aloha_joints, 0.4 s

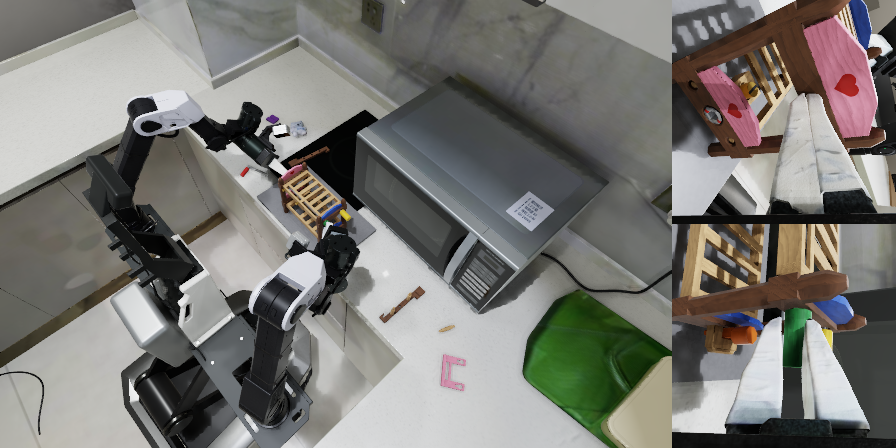R joints 16 115 -29 -62 35 -80, 368 -118 137, 57 76 -32, 50 0 87, 16. L joints -14 129 -59 -41 -63 -36, 397 90 135, 18 -95 -27, -44 -32 83, 0. Camera 37 -514 989, 35 39 -85, 74 -67 0
[-0.248, 2.247, -1.022, -0.709, -1.094, -0.631, 0.00, 0.286, 2.002, -0.507, -1.081, 0.602, -1.395, 0.16]

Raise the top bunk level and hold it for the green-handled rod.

[-0.200, 2.210, -0.983, -0.654, -1.064, -0.534, 0.00, 0.285, 2.007, -0.500, -1.094, 0.604, -1.397, 0.27]
